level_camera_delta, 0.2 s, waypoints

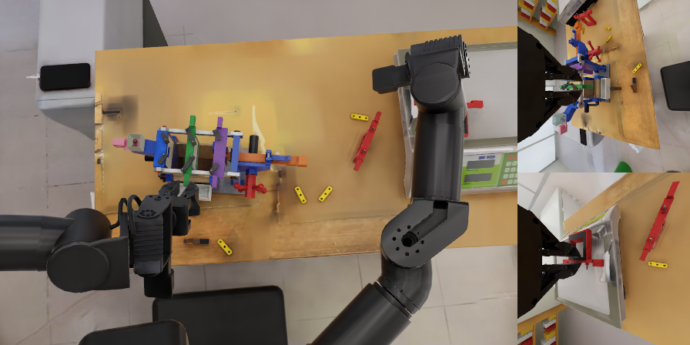R 430 955 363, 49 87 -2, 4 0 100, 13. L -153 892 158, 5 87 49, -100 1 8, 20. Camera 1113, 0 98 21, 100 0 0

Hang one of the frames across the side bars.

R488476495505487511487 L500445502502505481501
